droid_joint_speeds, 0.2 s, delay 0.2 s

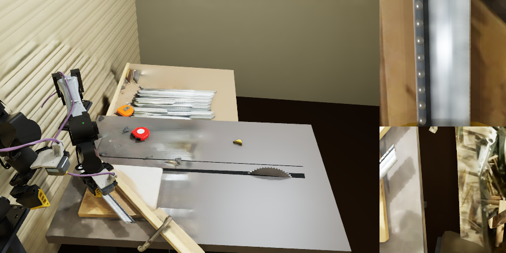R joints -12 76 98 -83 -6 -10, 274 -349 306, 48 0 -87, 0 -100 0, 93. L joints -59 140 124 -58 -6 -17, 289 -147 46, 22 -19 -96, -66 -75 0, 22. Camera 676 -855 958, -10 76 -64, 99 13 0

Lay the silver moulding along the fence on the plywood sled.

[0.00, 0.00, 0.00, 0.00, 0.00, 0.00, 0.00, 0.00, -0.01, -0.04, 0.03, 0.00, 0.00, 1.00]
